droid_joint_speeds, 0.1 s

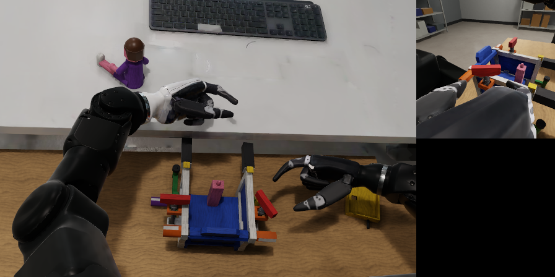R joints -34 -33 44 30 24 -13 34, 398 -59 15, -47 85 -25, 87 48 -2, 57, tips -22 80 169, -24 152 176, -27 102 120, -46 104 116, -64 103 111. L joints -51 19 -34 51 -33 0 -42, 519 51 93, -27 -96 1, 92 -26 -30, 35, tips -6 88 165, -5 143 176, 7 99 121, 26 105 118, 44 109 116. Camera 8 192 713, 57 -13 -81, -2 -99 14

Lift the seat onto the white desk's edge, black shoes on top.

[0.02, -0.02, 0.01, -0.07, -0.03, 0.09, -0.06, 0.36, 0.000, 0.000, 0.000, 0.000, 0.000, 0.000, 0.000, 0.000, 0.000, 0.000, 0.000, 0.000, 0.000, 0.000, 0.000, 0.00, 0.00, 0.00, 0.00, 0.00, 0.00, 0.00, 0.56, 0.000, 0.000, 0.000, 0.000, 0.000, 0.000, 0.000, 0.000, 0.000, 0.000, 0.000, 0.000, 0.000, 0.000, 0.000]
